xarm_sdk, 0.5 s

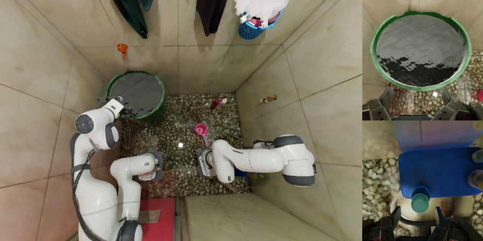R -26 -703 340, -1 0 -100, -100 9 1, 65. L 351 340 812, 48 1 -88, 3 -100 0, 87. Camera 69 -5 1544, 25 -3 -97, -6 -100 2
right.set_servo_cartesian([-25.6, -702.7, 339.7, 179.6, 0.2, -95.0])
right.set_gripper_position(634)
left.set_servo_cartesian([351.0, 339.6, 811.7, 179.7, -28.8, 1.7])
left.set_gripper_position(846)

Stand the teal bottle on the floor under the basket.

right.set_servo_cartesian([-27.2, -698.3, 293.3, 179.7, 0.0, -95.0])
right.set_gripper_position(635)
